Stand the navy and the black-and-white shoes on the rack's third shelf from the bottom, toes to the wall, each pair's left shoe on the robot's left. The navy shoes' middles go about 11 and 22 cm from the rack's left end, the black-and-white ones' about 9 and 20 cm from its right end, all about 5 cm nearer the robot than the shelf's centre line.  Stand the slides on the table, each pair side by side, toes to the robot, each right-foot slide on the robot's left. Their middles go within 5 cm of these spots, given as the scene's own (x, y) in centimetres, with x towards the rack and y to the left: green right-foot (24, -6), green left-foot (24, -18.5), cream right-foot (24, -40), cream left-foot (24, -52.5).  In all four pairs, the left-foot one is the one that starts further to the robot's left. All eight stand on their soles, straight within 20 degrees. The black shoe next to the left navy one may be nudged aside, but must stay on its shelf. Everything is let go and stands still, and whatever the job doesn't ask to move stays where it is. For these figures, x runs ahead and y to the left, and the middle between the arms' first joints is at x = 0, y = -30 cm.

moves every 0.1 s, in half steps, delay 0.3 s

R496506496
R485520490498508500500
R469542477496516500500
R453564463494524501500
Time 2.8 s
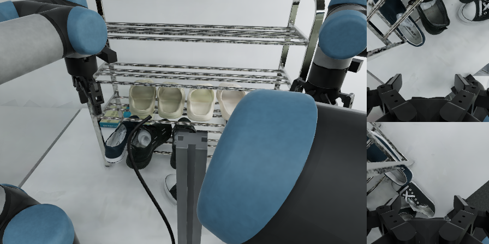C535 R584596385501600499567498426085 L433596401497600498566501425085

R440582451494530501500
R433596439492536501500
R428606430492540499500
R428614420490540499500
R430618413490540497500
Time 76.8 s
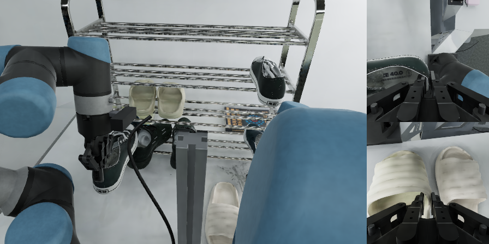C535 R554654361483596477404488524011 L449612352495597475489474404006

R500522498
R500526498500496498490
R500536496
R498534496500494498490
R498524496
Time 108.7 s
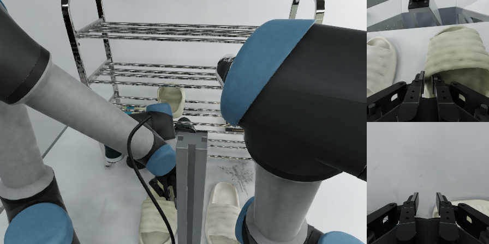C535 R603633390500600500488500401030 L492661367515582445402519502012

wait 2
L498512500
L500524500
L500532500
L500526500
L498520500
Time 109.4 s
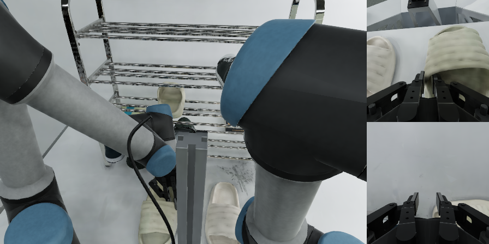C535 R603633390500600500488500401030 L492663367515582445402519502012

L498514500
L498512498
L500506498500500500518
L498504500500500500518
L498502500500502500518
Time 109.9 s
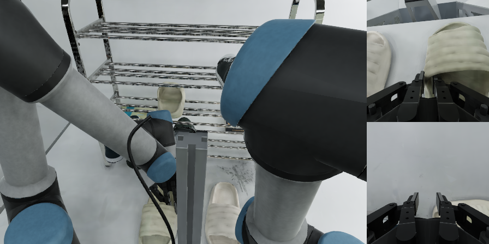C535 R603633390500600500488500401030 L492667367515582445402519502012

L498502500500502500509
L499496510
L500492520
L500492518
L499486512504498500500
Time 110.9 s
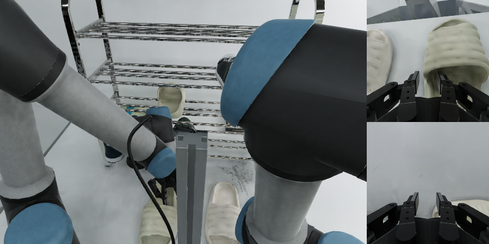C535 R603633390500600500488500401030 L491664370515584447402519502030

L499466512510498501500
L499470512510498501500
L503478508506500499500
L503488506
L502496502
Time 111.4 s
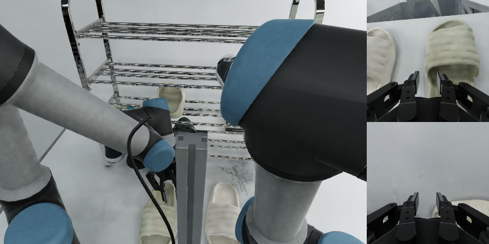C535 R603633390500600500488500401030 L490658373516587454402519502030

L502496502
L502498502
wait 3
L500498502502502500500
L496498504506508497500
L493498509514518496500
L490496515520528496500
L488494519526538495500
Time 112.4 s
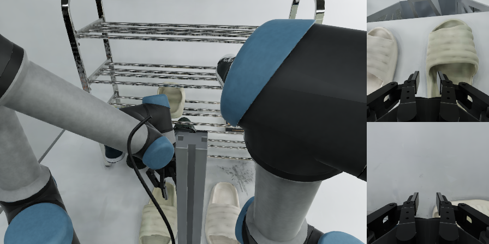C535 R603633390500600500488500401030 L490656374516588455402519504030

L485492524530546495500
L483490530534554494500
L482486534536560496500
L480480540538566498500
L481474542538570500500
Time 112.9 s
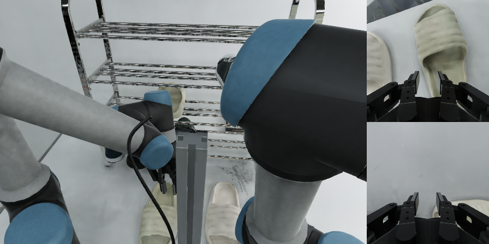C535 R603633390500600500488500401030 L488655379508595470409519537030

L481468548541572503500
L484464550541574507500
L486458552541574509500
L488452552540574514500
L488446550538572516500
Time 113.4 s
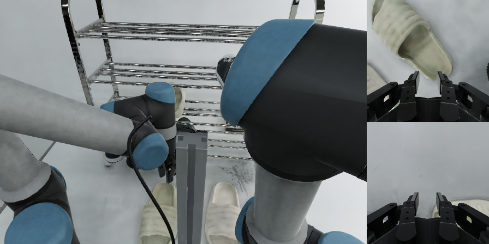C535 R603633390500600500488500401030 L485648390500600499442500582030

L489444548538568518500
L491442545537562520500
L495442543535558520500
L494444537531552521500
L496446533526544519500
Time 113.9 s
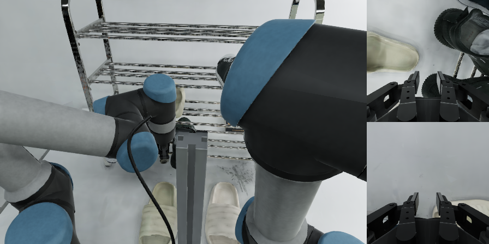C535 R603633390500600500488500401030 L483636401496595531495468595030

L495454527522536520500
L496462521520530516500
L498472514516522512500
L499482508509514507500
L500494502502506504500
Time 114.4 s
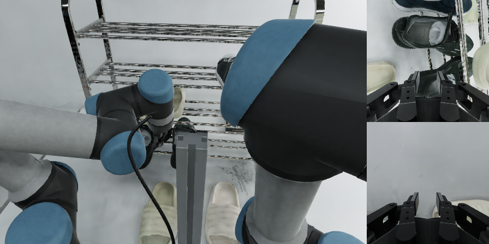C535 R603633390500600500488500401030 L482624409497586551532452582030

L500498500
hold
hold
hold
hold
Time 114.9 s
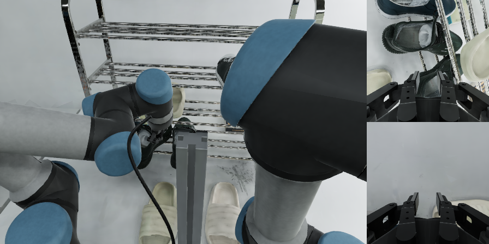C535 R603633390500600500488500401030 L482622410497583555538450578030

L500498502502500502500
L501496506502506504500
L501492512507514509500
L500488520510522515500
L499486526513528523500
L500484532513532527500
L498480534516536530500
L498476536518538534500
L494474539518538538500
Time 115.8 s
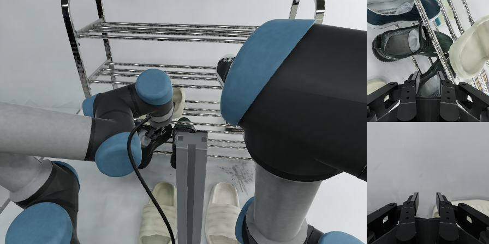C535 R603633390500600500488500401030 L482619414497579562556450566030

L494474539519538542500
L492472537519536544500
L492472533519536544500
L492472531517532544500
L491476529515528543500
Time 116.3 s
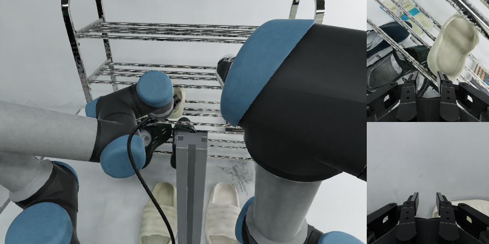C535 R603633390500600500488500401030 L481612423496568573585464538030

L491478525513524541500
L490480521512520535500
L490482517509516529500
L491488513507510523500
L495496509504506516500
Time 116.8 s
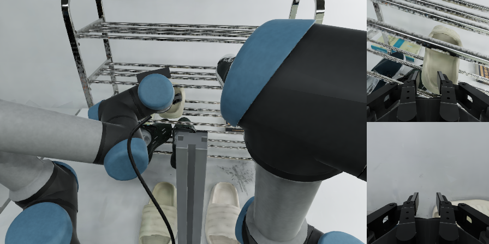C535 R603633390500600500488500401030 L480605429494557582598490515030

L498500504503502508500
hold
hold
L498504500
L498504500
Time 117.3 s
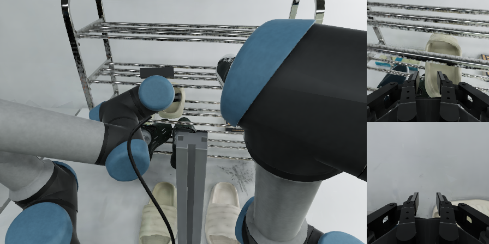C535 R603633390500600500488500401030 L479603431492553585600499510030

L498504500
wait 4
L499508508
L498516518
L497522525
L495522525
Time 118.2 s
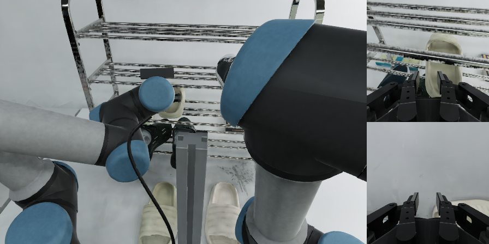C535 R603633390500600500488500401030 L479604431492553585600500510030

L495522525
L496518521
L498518520
L499518522
L497522527
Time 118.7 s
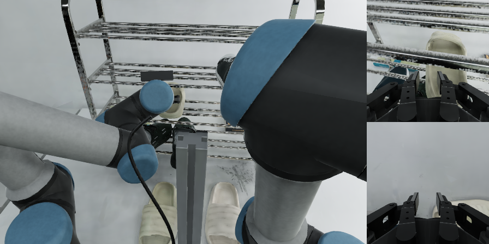C535 R603633390500600500488500401030 L478608437492553585599500510030

L497520525
L498516520
L500512516
L501508512
L503504508
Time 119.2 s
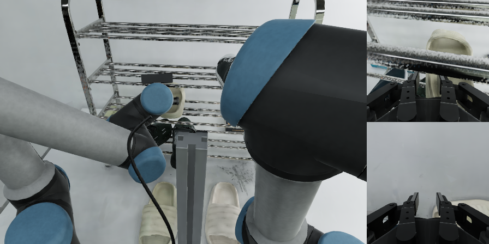C535 R603633390500600500488500401030 L477613442491553585599500510030

L503500506500502498470
L504498504500502498470
L502498502500502500472
L502500500500500500487
L502498502500500500489
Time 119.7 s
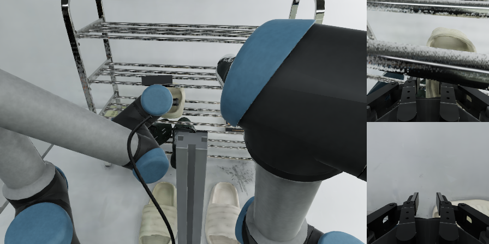C535 R603633390500600500488500401030 L477614443492553585600500509013

L502498502500500500489
L501498490500500500489
L497500476
L496500466
L496498466
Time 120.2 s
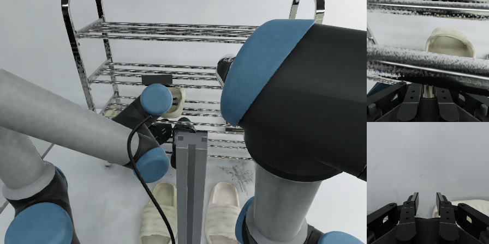C535 R603633390500600500488500401030 L477614443492553584600500509011

L496498466
L496498466
L495500476
L495500476
L495500474
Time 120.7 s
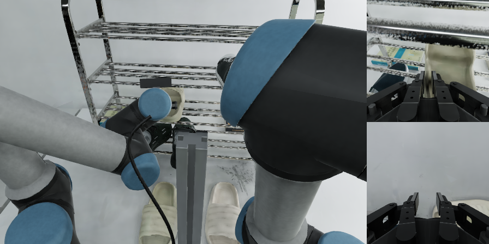C535 R603633390500600500488500401030 L477614436492553584600500509011

L496498466
L496498466
L494500466
L494500466
L494500466
